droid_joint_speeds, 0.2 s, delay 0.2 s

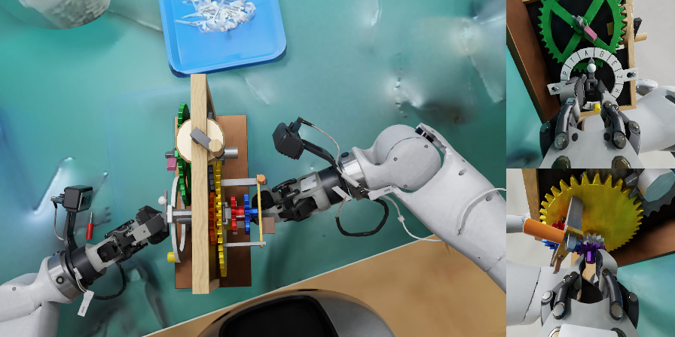R joints -75 -62 61 -79 3 -41 64, 302 -24 126, -6 98 -19, 53 -13 -84, 18. L joints 73 -61 -58 -54 -41 -50 -72, 338 130 124, 23 -97 8, -17 4 98, 18. Camera 233 5 946, 17 -5 -98, -30 -96 0

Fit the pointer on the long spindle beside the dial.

[0.00, 0.00, 0.00, 0.00, 0.00, 0.00, 0.00, 0.88, 0.00, -0.01, 0.00, 0.00, 0.00, 0.00, 0.00, 1.00]
